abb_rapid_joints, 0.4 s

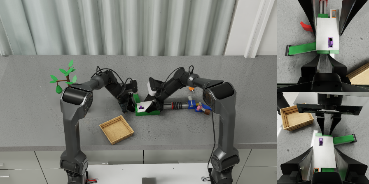R joints 22 107 -71 51 55 -98, 305 -10 45, -5 66 -75, 100 7 0, 57. L joints -22 101 -69 -37 55 87, 310 68 25, 2 -49 -87, -100 -5 1, 17. Camera -653 64 1065, 71 -2 -70, -2 -100 0
T_ROB_R: MoveAbsJ [22.4,106.5,-71.2,51.3,55.5,-97.8], vmax, fine, tool0;
T_ROB_R: g_MoveTo 56.7;
T_ROB_L: MoveAbsJ [-22.1,101.3,-68.5,-36.5,54.8,87.1], vmax, fine, tool0;
T_ROB_L: g_MoveTo 16.9;

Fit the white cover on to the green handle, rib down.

T_ROB_R: MoveAbsJ [22.8,106.8,-71.7,51.0,55.0,-97.1], vmax, fine, tool0;
T_ROB_R: g_MoveTo 16.5;
T_ROB_L: MoveAbsJ [-22.2,101.3,-68.5,-36.5,54.8,87.1], vmax, fine, tool0;
T_ROB_L: g_MoveTo 16.2;
